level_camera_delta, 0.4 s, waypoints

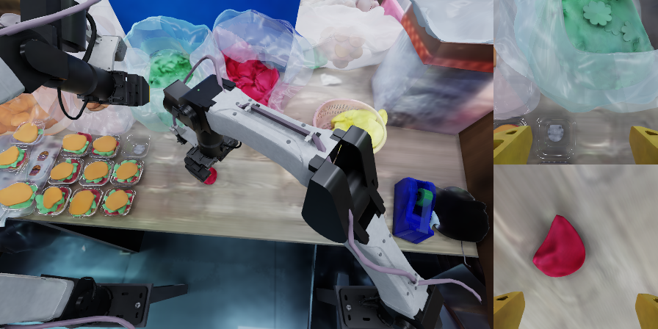R -85 505 270, -9 99 6, 59 1 81, 75. L -274 367 375, 4 82 57, 100 0 -6, 67. Camera 569, 1 89 46, 100 -1 0

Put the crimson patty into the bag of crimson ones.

R483501495502502502500 L500500501499500501501
